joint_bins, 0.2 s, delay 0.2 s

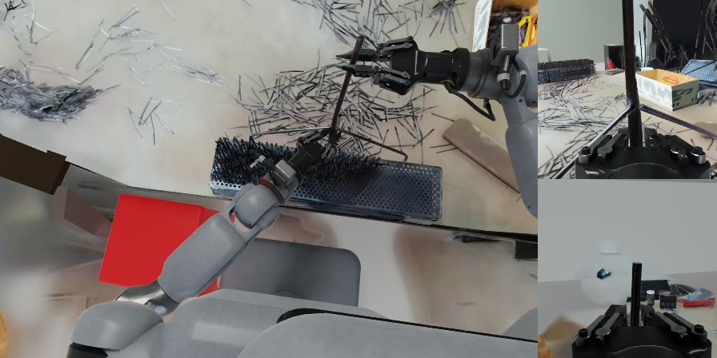R joints -21 42 -3 91 55 -14 -67, 475 -31 478, 1 100 -5, 100 -1 0, 17. L joints 66 -71 6 -106 -13 13 -2, 478 -68 183, 78 -58 -23, -59 -81 0, 18. Camera 134 22 1039, 22 7 -97, 13 -99 -4

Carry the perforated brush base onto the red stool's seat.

128 128 128 128 128 128 129 0 128 128 128 128 128 129 128 0
